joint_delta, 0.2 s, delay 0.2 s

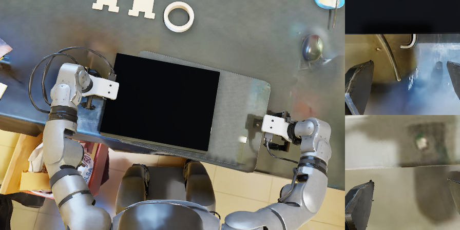R joints -27 -57 18 47 -7 -18 73, 226 -324 13, 6 31 -95, 97 -24 -2, 79. L joints -63 43 -43 55 25 -11 -77, 334 214 29, -4 -10 -99, -99 17 2, 80. Camera 159 13 868, 13 -4 -99, 1 -100 4

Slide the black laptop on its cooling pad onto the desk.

R500500500500500500500501 L492495497510500493502501
